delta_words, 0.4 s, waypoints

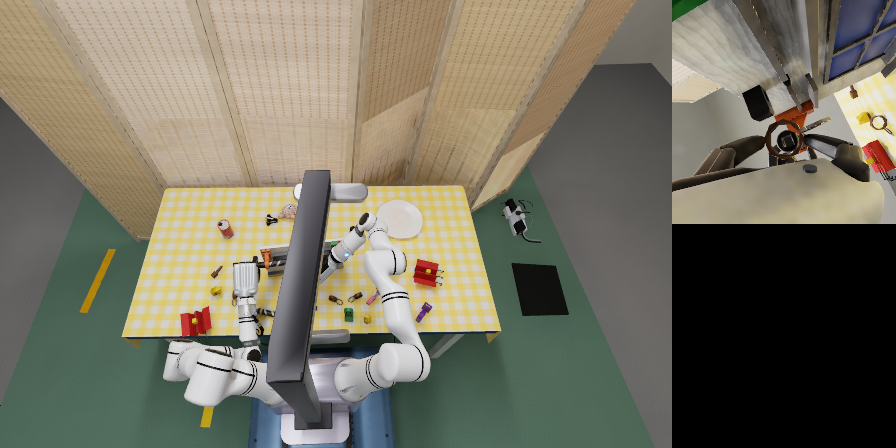R -114 1172 579, -91 4 41, -15 90 -41, 36, tips -7 72 134, -6 129 141, -14 89 85, -32 88 81, -51 93 79. L -271 1170 557, 25 64 73, -9 -74 67, 22, tips 13 74 133, 16 119 139, 20 86 84, 37 87 77, 56 94 73. Camera 1365, 1 85 53, 100 -1 0

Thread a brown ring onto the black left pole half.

R left 20 near 4 tipaway 0 close 36t500500500i500500500m500500500 L right 0 close 22t500500500i500499500
